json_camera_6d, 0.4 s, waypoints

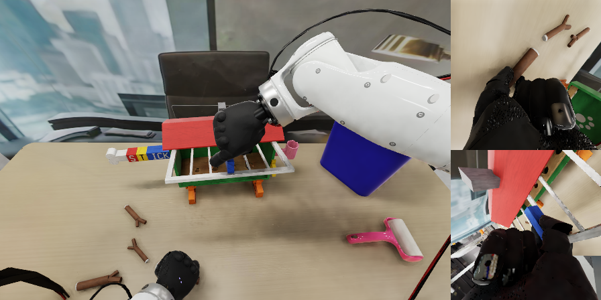R 6 15 468, 1 54 84, 100 -5 2, 10, tips -14 -142 199, -12 -155 192, -21 -125 110, -6 -125 109, 8 -117 98. L -115 317 527, -16 64 75, 34 -68 65, 17, tips -9 130 203, -1 154 195, -19 123 108, -9 124 94, 8 116 92. Camera 612, 0 -69 -72
{"right": {"position": [0.006, 0.015, 0.468], "rotation": [-0.053, -0.839, 0.542, 0.999, -0.048, 0.024], "gripper": 0.010, "thumb": [-0.014, -0.142, 0.199], "index": [-0.012, -0.155, 0.192], "middle": [-0.021, -0.125, 0.110], "ring": [-0.006, -0.125, 0.109], "little": [0.008, -0.117, 0.098]}, "left": {"position": [-0.115, 0.317, 0.527], "rotation": [-0.926, -0.361, 0.114, 0.345, -0.680, 0.647], "gripper": 0.017, "thumb": [-0.009, 0.130, 0.203], "index": [-0.001, 0.154, 0.195], "middle": [-0.019, 0.123, 0.108], "ring": [-0.009, 0.124, 0.094], "little": [0.008, 0.116, 0.092]}}

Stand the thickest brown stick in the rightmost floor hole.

{"right": {"position": [0.006, 0.015, 0.468], "rotation": [-0.052, -0.839, 0.541, 0.999, -0.048, 0.022], "gripper": 0.000, "thumb": [-0.015, -0.142, 0.199], "index": [-0.013, -0.155, 0.193], "middle": [-0.021, -0.125, 0.110], "ring": [-0.006, -0.125, 0.109], "little": [0.008, -0.117, 0.098]}, "left": {"position": [-0.110, 0.279, 0.494], "rotation": [-0.964, -0.219, 0.147, 0.263, -0.746, 0.612], "gripper": 0.000, "thumb": [-0.009, 0.130, 0.203], "index": [-0.001, 0.154, 0.195], "middle": [-0.019, 0.123, 0.108], "ring": [-0.009, 0.124, 0.094], "little": [0.008, 0.116, 0.092]}}
